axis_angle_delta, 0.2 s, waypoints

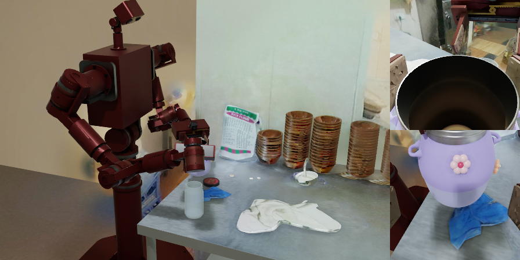R 419 -205 203, -26 80 -54, 96 28 -4, 74. L 393 -108 222, 61 -77 -18, -79 -62 0, 67. Camera 955 -1677 881, -32 88 -34, 94 34 0

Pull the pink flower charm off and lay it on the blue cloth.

right position: 0.2 2.4 0.2; rotation: 0.71 -0.09 0.70 5.7
left rotation: -0.04 -0.77 0.63 0.1; gripper: 2.6
